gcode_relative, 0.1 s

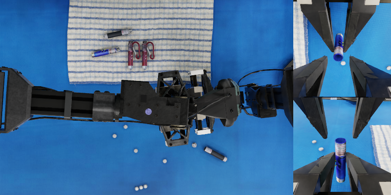R -44 -71 61, -10 99 -2, 99 10 1, 12. L -45 -70 100, 1 1 -100, -99 -12 -1, 26. Camera -20 -14 860, 0 -1 -100, -2 -100 1

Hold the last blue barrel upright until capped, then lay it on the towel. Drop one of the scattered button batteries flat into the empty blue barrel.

T1 G91 G1 X0.0 Y0.0 Z0.0 A0.0 B0.0 C0.0 S0.0
T2 G91 G1 X0.5 Y1.2 Z1.8 A0.0 B-0.1 C-0.1 S27.6
